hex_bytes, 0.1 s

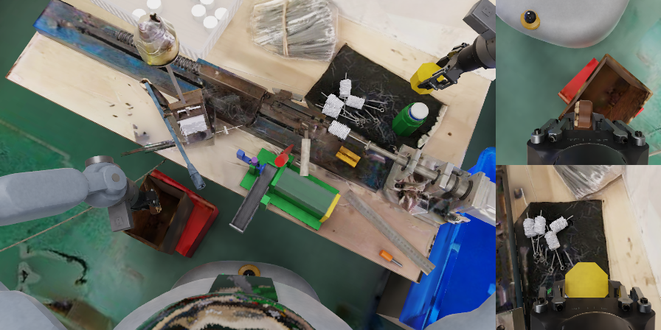R 417 876 454, -22 96 19, 62 -1 78, 58. L -262 1151 199, 15 99 3, -96 15 -22, 25. Camera 1044, 0 96 27, 100 0 0

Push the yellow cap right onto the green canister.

7977AB7EF80D8107D78B07E483C88A81F7F07AFDCB
